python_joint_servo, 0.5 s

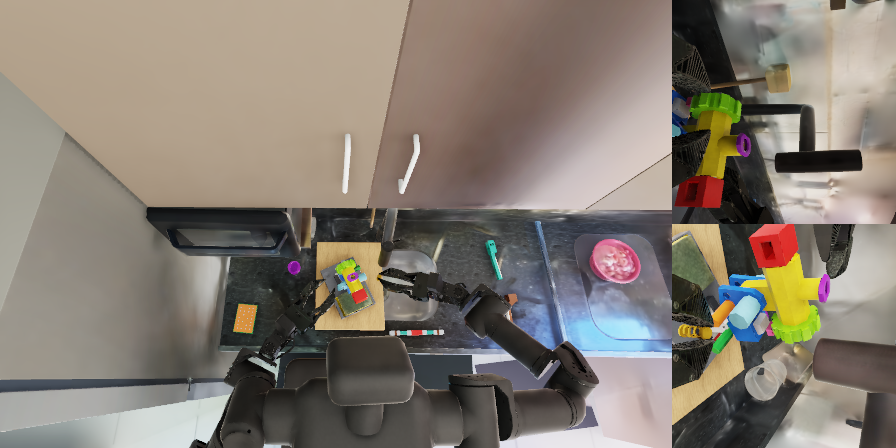R joints -11 -68 45 -112 -40 -7 27, 379 -105 167, 32 88 -35, 94 -33 5, 12. L joints 44 27 -4 -141 11 4 -17, 333 70 241, 76 -64 -11, -65 -76 -2, 36. Camera 77 58 1347, 39 -1 -92, 0 -100 1
right.servo_j([-0.190, -1.189, 0.782, -1.952, -0.702, -0.130, 0.472])
right.gripper.move(0.012)
left.servo_j([0.760, 0.476, -0.078, -2.460, 0.190, 0.072, -0.290])
left.gripper.move(0.036)

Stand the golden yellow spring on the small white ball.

right.servo_j([-0.105, -1.497, 0.679, -2.436, -0.878, -0.011, 0.153])
right.gripper.move(0.000)
left.servo_j([0.699, 0.387, -0.038, -2.225, 0.137, 0.101, -0.165])
left.gripper.move(0.058)
